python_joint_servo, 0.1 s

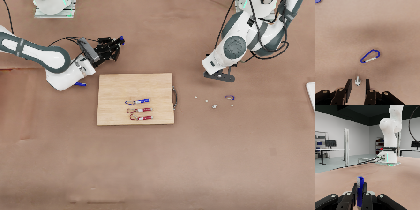R joints -47 78 58 -130 14 127 -131, 256 -145 88, -64 77 0, 77 64 -1, 13. L joints -12 16 -19 -135 -2 130 -19, 342 296 49, -33 9 -94, -22 -98 -1, 28. Camera 872 23 1030, -32 0 -95, -1 100 0
right.servo_j([-0.820, 1.357, 1.013, -2.275, 0.252, 2.214, -2.295])
right.gripper.move(0.013)
left.servo_j([-0.202, 0.272, -0.334, -2.360, -0.027, 2.261, -0.327])
left.gripper.move(0.028)

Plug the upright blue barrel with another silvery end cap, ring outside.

right.gripper.move(0.000)
left.servo_j([-0.194, 0.288, -0.328, -2.401, -0.039, 2.324, -0.324])
